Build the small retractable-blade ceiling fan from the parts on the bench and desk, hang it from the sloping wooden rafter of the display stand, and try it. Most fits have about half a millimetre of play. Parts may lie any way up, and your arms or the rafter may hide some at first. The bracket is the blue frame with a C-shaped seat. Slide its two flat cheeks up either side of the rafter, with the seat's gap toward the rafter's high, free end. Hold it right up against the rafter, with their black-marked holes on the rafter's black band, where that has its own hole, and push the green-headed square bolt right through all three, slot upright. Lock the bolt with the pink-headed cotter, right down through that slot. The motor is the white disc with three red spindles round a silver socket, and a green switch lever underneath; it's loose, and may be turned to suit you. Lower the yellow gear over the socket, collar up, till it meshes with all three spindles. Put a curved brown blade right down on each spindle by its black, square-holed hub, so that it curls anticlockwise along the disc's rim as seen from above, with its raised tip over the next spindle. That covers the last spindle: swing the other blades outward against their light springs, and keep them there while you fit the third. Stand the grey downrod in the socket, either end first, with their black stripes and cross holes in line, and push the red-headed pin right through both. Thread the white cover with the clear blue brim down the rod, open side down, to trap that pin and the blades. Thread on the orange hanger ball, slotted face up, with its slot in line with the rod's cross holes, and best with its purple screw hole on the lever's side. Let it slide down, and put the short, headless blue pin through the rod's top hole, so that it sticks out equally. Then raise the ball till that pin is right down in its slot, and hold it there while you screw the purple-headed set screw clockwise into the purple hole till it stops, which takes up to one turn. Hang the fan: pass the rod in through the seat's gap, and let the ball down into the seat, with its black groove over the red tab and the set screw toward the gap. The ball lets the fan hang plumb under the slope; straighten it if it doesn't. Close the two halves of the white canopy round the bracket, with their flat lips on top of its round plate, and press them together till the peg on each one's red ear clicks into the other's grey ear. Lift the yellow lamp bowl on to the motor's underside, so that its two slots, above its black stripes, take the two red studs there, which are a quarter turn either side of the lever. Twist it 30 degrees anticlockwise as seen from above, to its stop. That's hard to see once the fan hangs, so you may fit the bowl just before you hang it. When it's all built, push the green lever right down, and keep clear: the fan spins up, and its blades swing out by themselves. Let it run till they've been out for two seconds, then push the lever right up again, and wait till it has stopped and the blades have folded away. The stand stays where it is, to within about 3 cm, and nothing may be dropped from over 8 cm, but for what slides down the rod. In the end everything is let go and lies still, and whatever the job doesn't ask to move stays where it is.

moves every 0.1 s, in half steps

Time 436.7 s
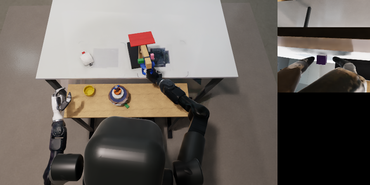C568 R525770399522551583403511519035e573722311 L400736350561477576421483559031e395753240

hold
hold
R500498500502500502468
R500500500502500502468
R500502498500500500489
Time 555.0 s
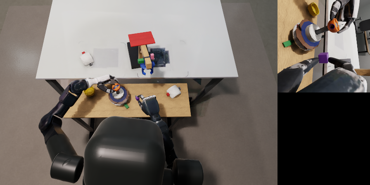C568 R497744341439547564498419558016e548763245 L467746360580552469537498593046e389730300

R438508501502490536490
R436508505502488538490
R441510511500488534490
R449508515501492528490
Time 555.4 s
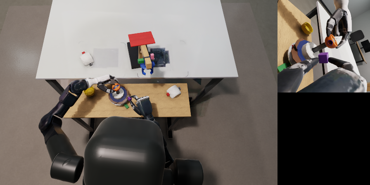C568 R487746342426530560514419558016e541763247 L467746360580552469537498593046e389730300

R457504514503494522490
R468502510501494514490e502500530
R477498511500496508490e512500531
R483498517502498504490
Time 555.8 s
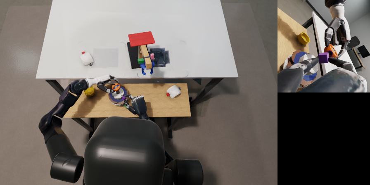C568 R480746343421521557520421557016e539763251 L467746360580552469537498593046e389730300

R491502521
R489500517
R489498515500500504490e507498526
R487498515e507498528
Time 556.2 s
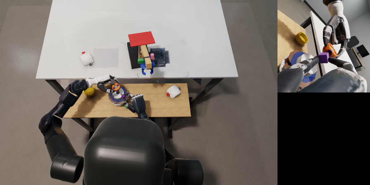C568 R478747345420520557522421557016e539762254 L467746360580552469537498593046e389730300

R487500515500498502490
R497500512
R498498506
R500498504
